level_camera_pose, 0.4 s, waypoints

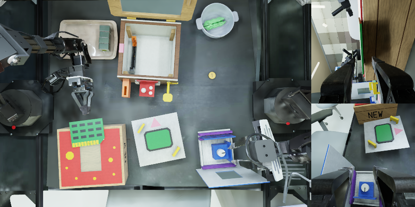R 232 651 -128, -66 71 -26, -15 21 97, 29. L -219 769 -6, 11 1 -99, 1 100 1, 26. Camera 886, 2 100 3, 100 -2 0
R558663218434571474485521597029 L445692249511501401501600501026

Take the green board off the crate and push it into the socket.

R558663218434571474485521597030 L446692240512500401499600500026
